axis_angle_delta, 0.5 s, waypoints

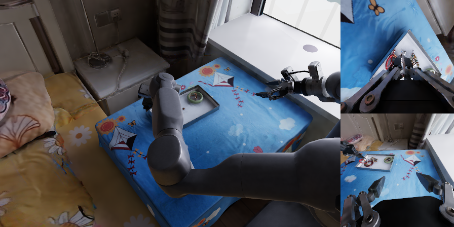R 416 -202 179, 81 15 -57, 18 -98 0, 88. L 661 152 48, 35 -19 -92, 54 -76 36, 7. Camera 48 581 904, 52 -41 -75, -62 -78 0

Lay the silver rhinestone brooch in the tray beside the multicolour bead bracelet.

left position: 0.4 -0.3 3.5; rotation: 0.45 0.56 0.70 0.2; gripper: 0.0
